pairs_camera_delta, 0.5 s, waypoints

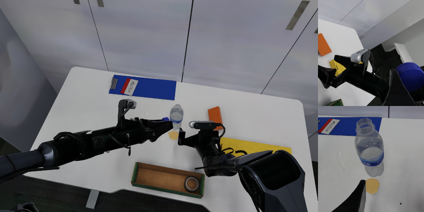R 135 95 885, -16 -37 92, 99 -2 16, 99. L 16 55 635, 91 -17 39, 39 0 -92, 30. Camera 958, 0 -52 -85

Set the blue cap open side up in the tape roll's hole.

R: position x=+31 y=+16 z=-66 rotation rx=-14.5 ry=-3.6 rz=+19.0 grip=+1 | L: position x=+53 y=+25 z=-13 rotation rx=+10.9 ry=+17.1 rz=+13.8 grip=-11
